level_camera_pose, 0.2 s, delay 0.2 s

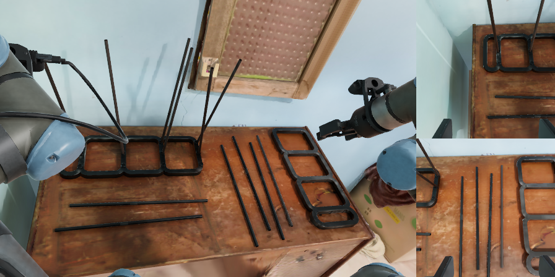R 450 499 588, -11 89 45, 98 2 21, 88. L -263 479 441, -12 87 47, 98 2 20, 88. Camera 920, 14 69 71, 98 -20 0
R612625397489589545598502521088 L434620360488587547598502520088

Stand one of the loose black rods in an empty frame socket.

R611629401491590542600507506088
